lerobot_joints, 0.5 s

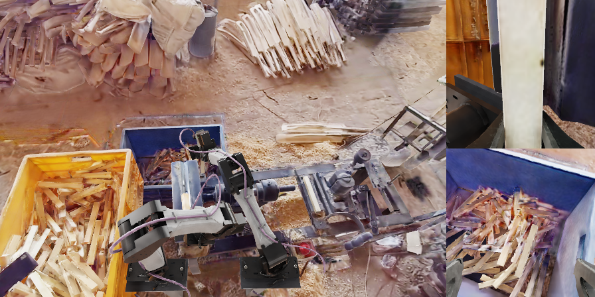R joints 24 165 120 0 1 1, 606 68 511, 66 27 -70, 39 -92 0, 87. L joints -69 90 52 -79 -15 -78, 90 86 692, 8 51 -86, 11 -86 -50, 21. Camera -165 -2 1616, 57 -4 -82, -3 -100 3
{"right_j1.pos": 24.5, "right_j2.pos": 164.9, "right_j3.pos": 120.0, "right_j4.pos": 0.1, "right_j5.pos": 1.1, "right_j6.pos": 0.8, "right_grip.pos": 97, "left_j1.pos": -68.8, "left_j2.pos": 90.1, "left_j3.pos": 51.6, "left_j4.pos": -79.4, "left_j5.pos": -14.9, "left_j6.pos": -77.7, "left_grip.pos": 24}

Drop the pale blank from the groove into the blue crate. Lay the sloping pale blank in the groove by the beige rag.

{"right_j1.pos": 22.9, "right_j2.pos": 157.5, "right_j3.pos": 114.2, "right_j4.pos": -3.5, "right_j5.pos": 0.8, "right_j6.pos": 0.6, "right_grip.pos": 100, "left_j1.pos": -69.7, "left_j2.pos": 91.0, "left_j3.pos": 51.0, "left_j4.pos": -76.6, "left_j5.pos": -15.2, "left_j6.pos": -79.0, "left_grip.pos": 20}
